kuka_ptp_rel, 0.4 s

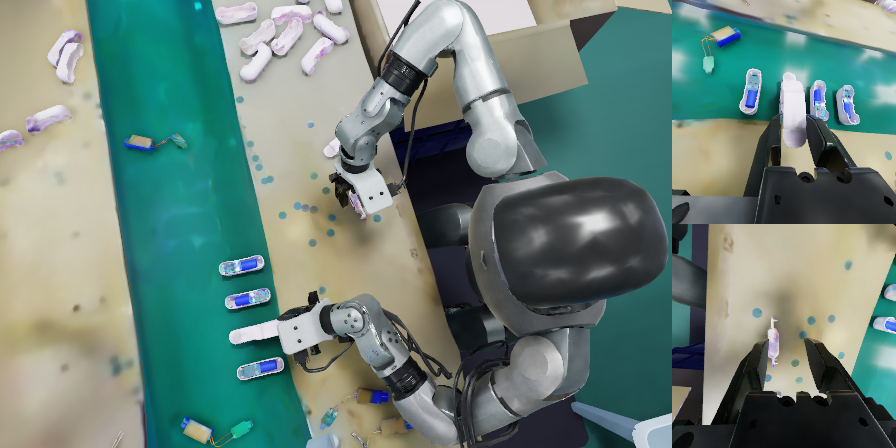R joints -64 -94 73 -31 20 9 47, 197 -167 77, 4 34 -94, 95 27 14, 39. L joints -56 33 -53 -7 -91 10 72, 358 43 76, 77 -2 -64, 12 -98 17, 25. Camera 266 48 864, -3 -21 -98, -99 16 0

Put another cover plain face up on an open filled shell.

R: PTP_REL {A1 -1.46, A2 2.04, A3 0.11, A4 -1.31, A5 -0.74, A6 5.83, A7 3.83}
R: GRIP(40.5)
L: PTP_REL {A1 -0.73, A2 0.78, A3 -2.08, A4 2.14, A5 3.06, A6 1.19, A7 -1.62}
L: GRIP(0.0)
